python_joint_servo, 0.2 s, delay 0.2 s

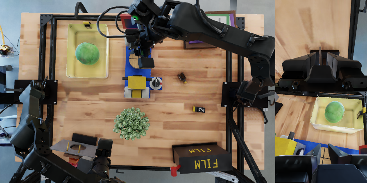R joints -25 118 109 -50 -21 -28, 157 30 186, -13 58 -80, 98 17 -4, 14. L joints -39 132 119 -88 5 151, -268 152 89, 4 21 -98, -98 18 0, 22. Camera -14 -5 737, 3 2 -100, 2 -100 -2
right.servo_j([-0.428, 2.052, 1.900, -0.879, -0.369, -0.492])
right.gripper.move(0.014)
left.servo_j([-0.681, 2.305, 2.081, -1.530, 0.083, 2.643])
left.gripper.move(0.022)

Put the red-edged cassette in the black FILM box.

right.servo_j([-0.529, 2.046, 1.953, -1.000, -0.349, -0.549])
right.gripper.move(0.020)
